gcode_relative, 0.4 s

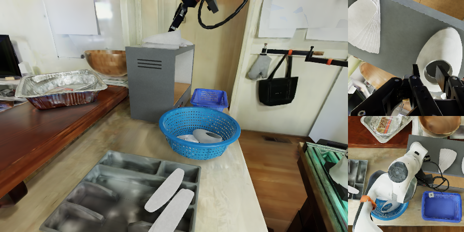R 724 -101 412, 57 -16 -81, -29 88 -37, 27. Camera 403 608 401, 35 -83 -44, -92 -40 4

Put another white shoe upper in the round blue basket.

G91 G1 X0.5 Y-0.8 Z0.3 A0.0 B0.0 C0.0 S26.7
